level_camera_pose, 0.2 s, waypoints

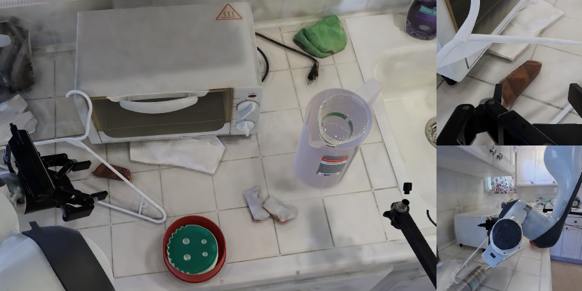R -251 1030 453, 72 55 43, 52 0 -86, 75. Camera 1076, 0 89 46, 100 0 0
R437757363572555543552500414075

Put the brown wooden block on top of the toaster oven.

R436759364571555543552500415075
